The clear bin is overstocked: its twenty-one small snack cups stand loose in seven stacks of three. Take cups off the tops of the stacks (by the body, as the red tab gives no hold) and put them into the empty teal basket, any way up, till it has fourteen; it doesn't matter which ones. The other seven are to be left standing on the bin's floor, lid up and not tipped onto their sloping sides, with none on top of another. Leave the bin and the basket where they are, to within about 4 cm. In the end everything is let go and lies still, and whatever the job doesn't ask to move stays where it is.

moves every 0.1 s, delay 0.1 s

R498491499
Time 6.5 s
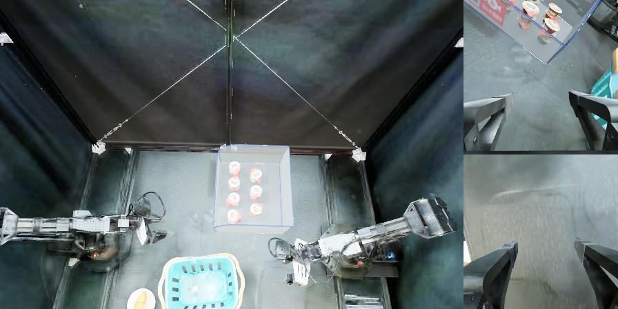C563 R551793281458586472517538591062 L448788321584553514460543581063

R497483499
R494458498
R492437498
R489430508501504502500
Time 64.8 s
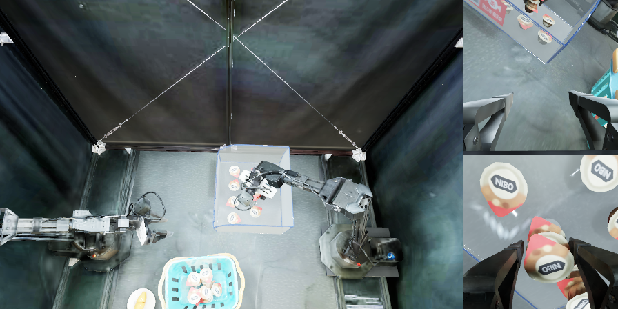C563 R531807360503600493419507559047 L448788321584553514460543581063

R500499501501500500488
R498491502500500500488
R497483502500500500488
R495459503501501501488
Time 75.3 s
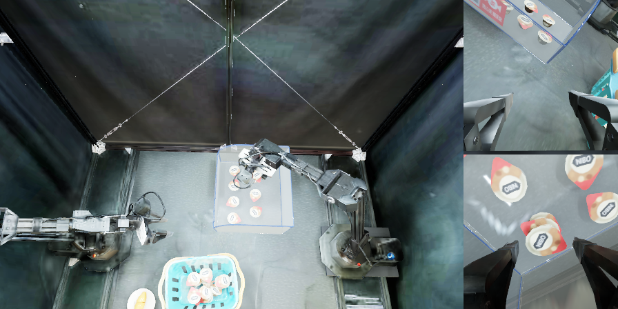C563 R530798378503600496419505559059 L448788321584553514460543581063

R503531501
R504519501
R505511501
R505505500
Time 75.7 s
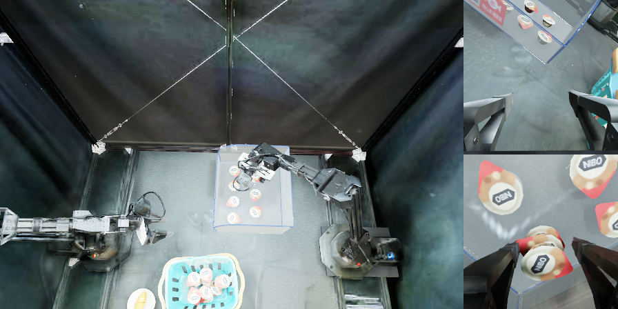C563 R529806378502600494420506560058 L448788321584553514460543581063

R505504500
R506504500499501499494
R506504500499501499494
R505503500499501499488
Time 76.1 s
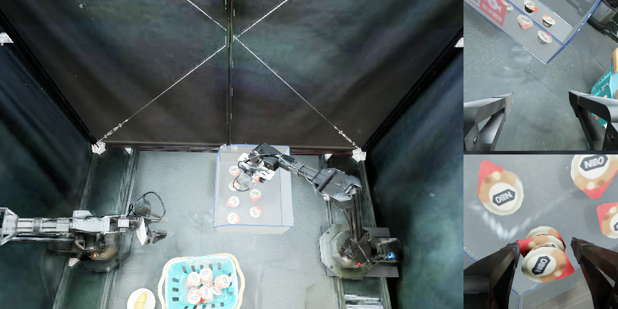C563 R530806378503600494420506560054 L448788321584553514460543581063

R503502500500500500488
R501502500500500500488
R500500501500500500488
R499491501500500500488
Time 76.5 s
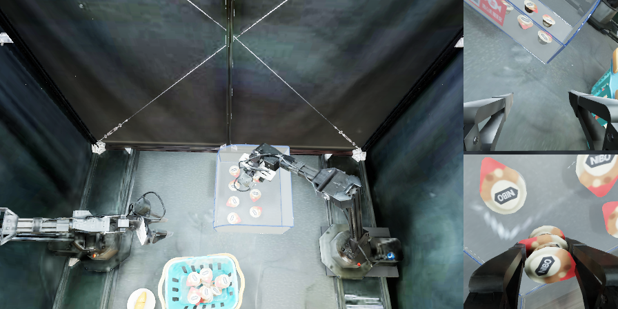C563 R531807378503600493420507560038 L448788321584553514460543581063

R497483502500500500488
R495460504501500501488
R494440505501500501488
R495422505502501503494
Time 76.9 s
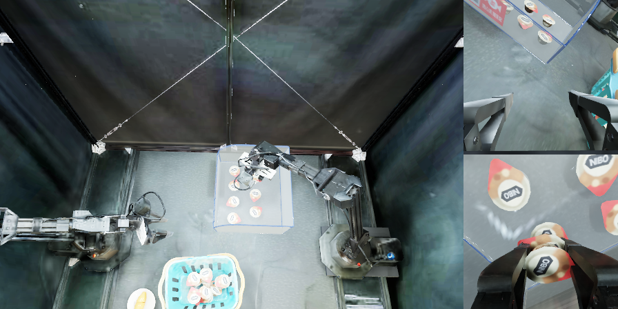C563 R531802378505599491420510559031 L448788321584553514460543581063

R496415505503501503494
R495419496503501504494
R494424488502501504504
R485443468502501504500
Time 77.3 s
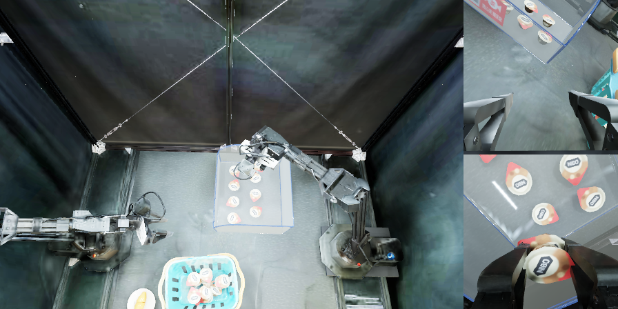C563 R530778378504600491421509560031 L448788321584553514460543581063

R477460450502500504500
R468475435502499504500
R466486428501499504500
R466492428501500504500
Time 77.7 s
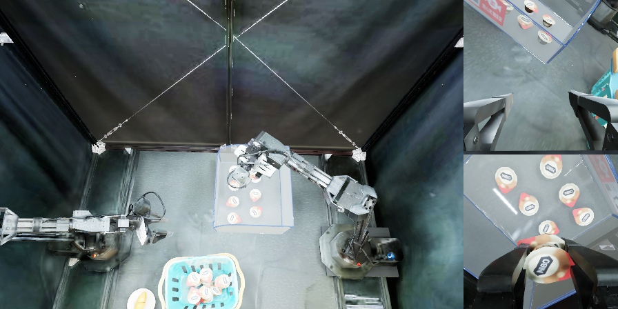C563 R523767362501600492422506562031 L448788321584553514460543581063

R467494428501500504500
R468494429501500504500
R468494429500499504500
R468494430500500504500
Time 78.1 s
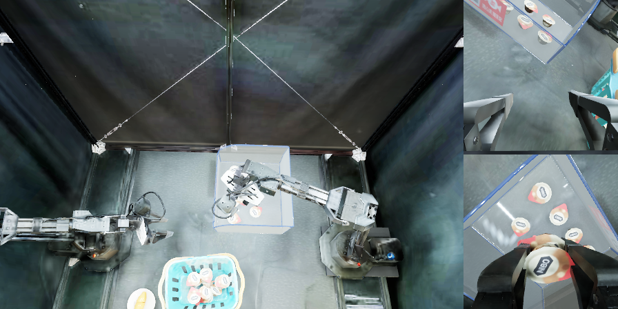C563 R511766337499600492422504563031 L448788321584553514460543581063

R467494430501500504500
R465495430501500504500
R464496429501499504500
R465500430500499504500
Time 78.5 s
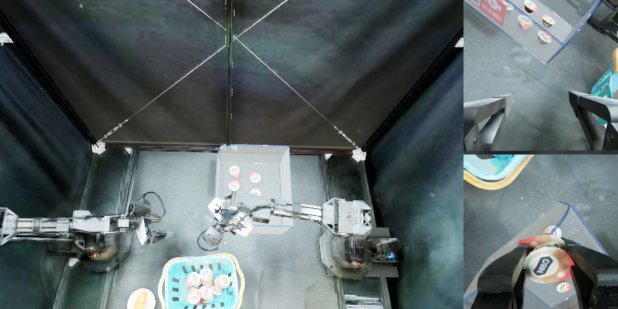C563 R501766313496600491423503564031 L448788321584553514460543581063

R467503431500500504500
R468510432501500504500
R468515433501500505500
R470517440500500505500
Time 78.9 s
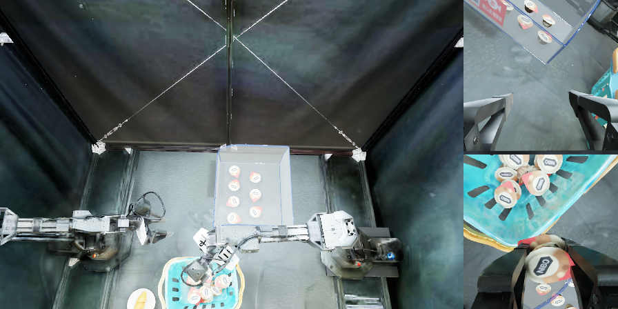C563 R491770293495600492423502564031 L448788321584553514460543581063

R472518447500500504500
R478511463500500504500
R483506474500500504500
R489497485500500504500
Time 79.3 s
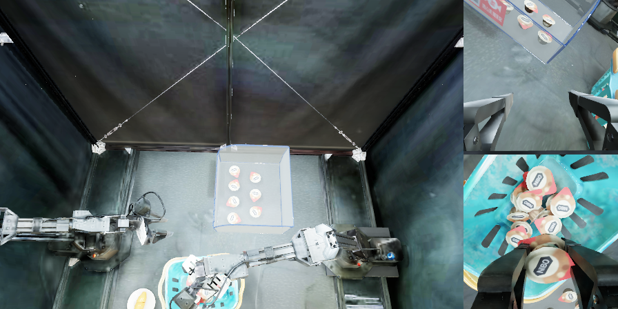C563 R483779274494599492423500564031 L448788321584553514460543581063

R493493492500500503500
R495491495500500503500
R496491495
R496491495499500503500
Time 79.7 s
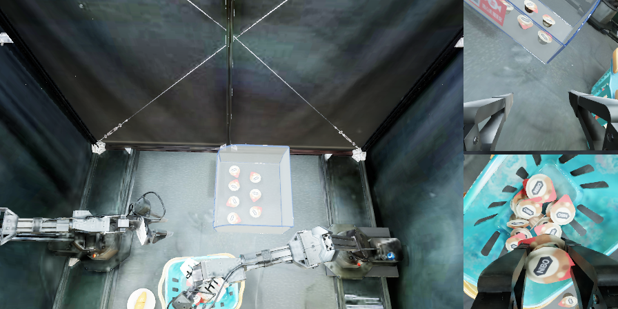C563 R481780272493599492423500564031 L448788321584553514460543581063

R497492495
R498492496
R498494496
R499495498
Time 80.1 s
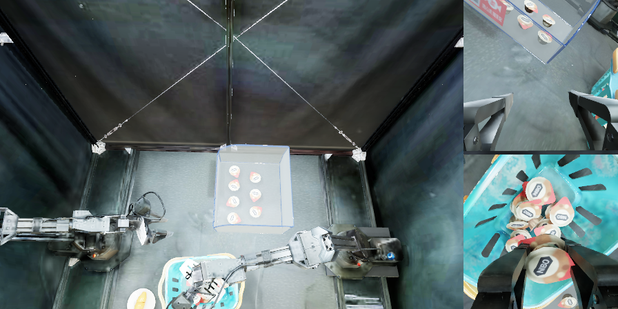C563 R480779272492599492423499564031 L448788321584553514460543581063

R499496499
R500497500
R500496500
R500498501
R501498501
R501498500
R501497500
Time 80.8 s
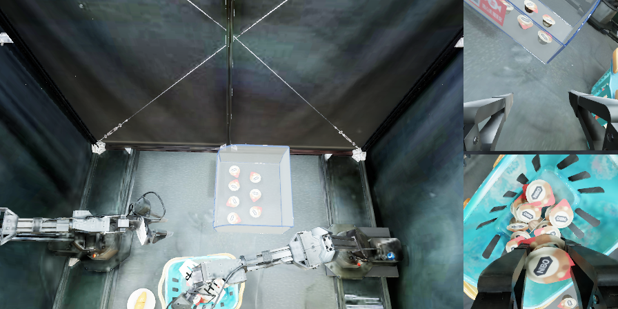C563 R480778271491599492423498564031 L448788321584553514460543581063

hold
hold
hold
hold
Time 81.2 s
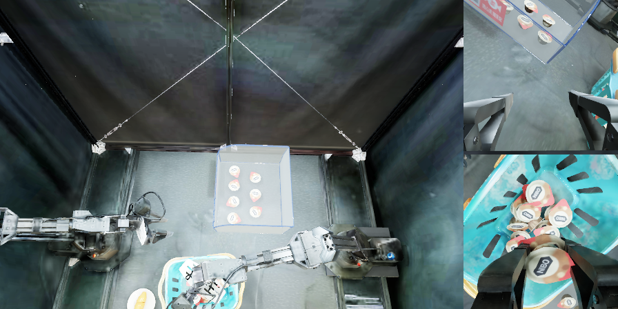C563 R480778271490599491423498564031 L448788321584553514460543581063

hold
R501511501
R502521500
R499541500
R496555500
R494557500
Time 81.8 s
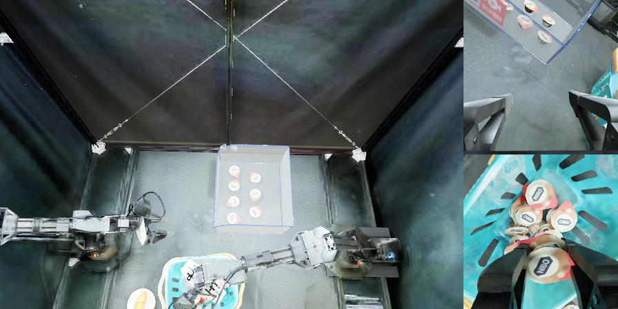C563 R480786271490599491423498564031 L448788321584553514460543581063

R493557499
R494546499
R496536500
R499523501
